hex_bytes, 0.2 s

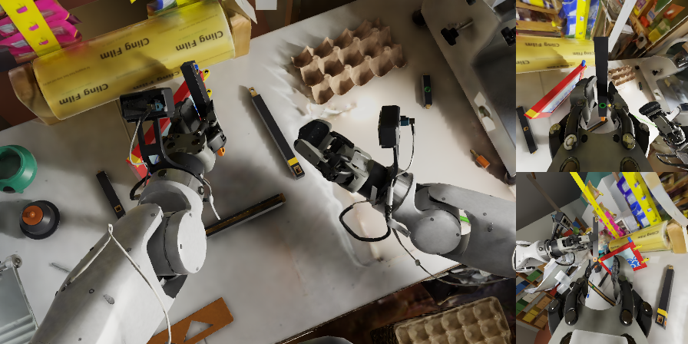R 69 817 316, -86 -23 46, 25 60 76, 37. L -83 786 348, 16 39 91, 93 -38 0, 18. Camera 1063, 0 95 30, 100 0 0

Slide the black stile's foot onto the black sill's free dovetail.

6477909C87FF7EF7EDAEC800800800800800800F8C
